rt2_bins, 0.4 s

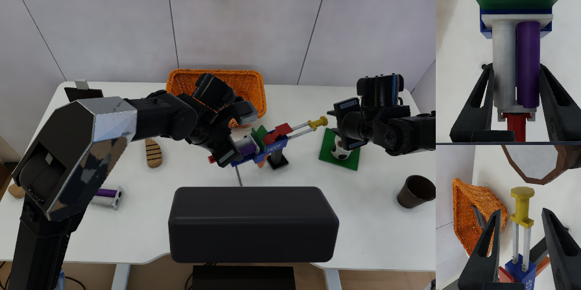R 437 -253 150, 71 15 -69, -63 -30 -71, 39. L 358 -15 136, 26 -52 -81, -90 -43 -1, 41. Camera -39 20 694, 59 1 -80, 1 -100 0

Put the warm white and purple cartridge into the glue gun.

0 128 128 128 128 128 128 149 128 128 127 128 128 128 176
